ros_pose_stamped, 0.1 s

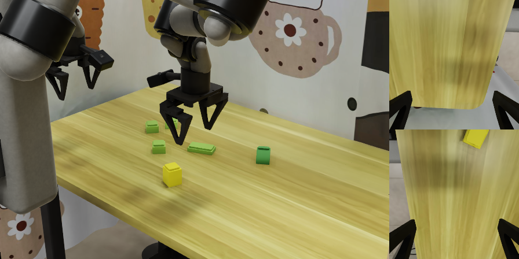R 296 -173 165, -1 3 -100, 100 0 -1, 89. L 305 187 164, -1 1 -100, -100 -2 1, 89. Camera -566 -865 685, 71 57 -42, 63 -78 0
right_pose: {position: {x: 0.2960, y: -0.1725, z: 0.1647}, orientation: {x: -0.707, y: -0.707, z: -0.007, w: 0.013}}
right_gripper: {position: 0.0890}
left_pose: {position: {x: 0.3050, y: 0.1865, z: 0.1635}, orientation: {x: 0.716, y: -0.698, z: -0.006, w: 0.001}}
left_gripper: {position: 0.0888}

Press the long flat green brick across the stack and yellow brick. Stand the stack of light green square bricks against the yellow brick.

right_pose: {position: {x: 0.2993, y: -0.1707, z: 0.1669}, orientation: {x: -0.706, y: -0.708, z: -0.007, w: 0.012}}
left_pose: {position: {x: 0.3084, y: 0.1857, z: 0.1652}, orientation: {x: 0.718, y: -0.696, z: -0.005, w: 0.001}}
